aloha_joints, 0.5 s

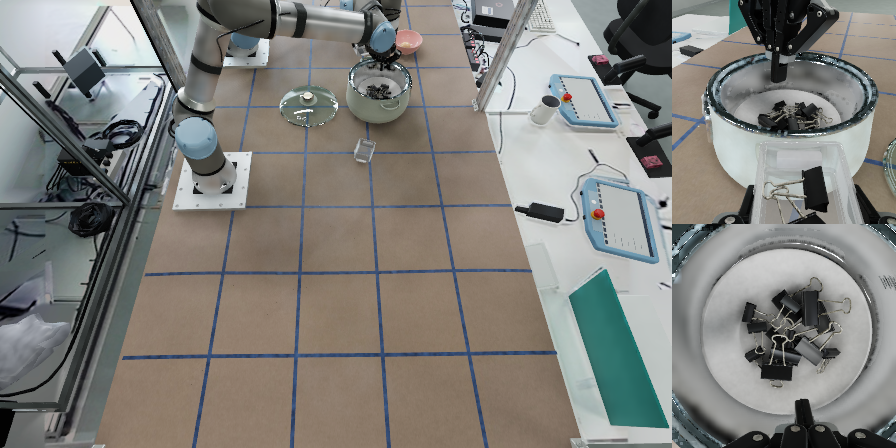R joints 111 -60 78 -113 -84 134, 603 36 158, 4 14 -99, -92 38 2, 0. L joints -67 -102 -127 -51 28 102, 532 195 148, 27 -85 -46, -95 -30 0, 64. Camera 429 -1113 1015, 0 48 -88, 100 0 0
[-1.169, -1.779, -2.224, -0.888, 0.490, 1.777, 0.73, 1.942, -1.051, 1.362, -1.980, -1.468, 2.345, 0.00]

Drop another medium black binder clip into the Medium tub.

[-1.169, -1.779, -2.224, -0.888, 0.490, 1.777, 0.28, 1.959, -0.971, 1.281, -1.927, -1.538, 2.436, 0.45]
